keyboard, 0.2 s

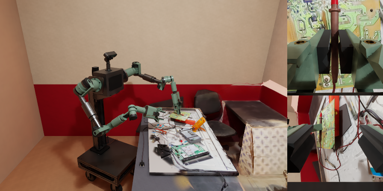R 167 714 1450, 78 43 46, -25 88 -41, 50. L 332 763 1618, 21 96 -17, -61 0 -80, 8. Base. Head 0 40. Camera 874, 0 34 94, 100 0 0

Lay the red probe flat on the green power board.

R> z2 L> s1 x8
